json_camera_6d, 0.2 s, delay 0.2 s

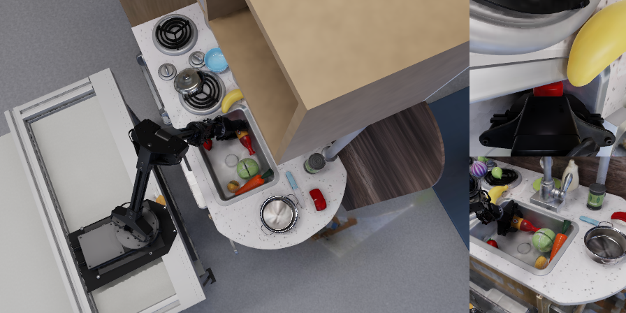R 13 -76 1082, 57 -4 82, 71 -49 -51, 33. Camera 1060, 0 -23 -97
{"arm": {"position": [0.013, -0.076, 1.082], "rotation": [-0.421, -0.872, 0.250, 0.709, -0.488, -0.509], "gripper": 0.033}}

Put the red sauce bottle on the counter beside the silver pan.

{"arm": {"position": [0.003, -0.080, 1.038], "rotation": [-0.422, -0.869, 0.259, 0.708, -0.494, -0.504], "gripper": 0.000}}
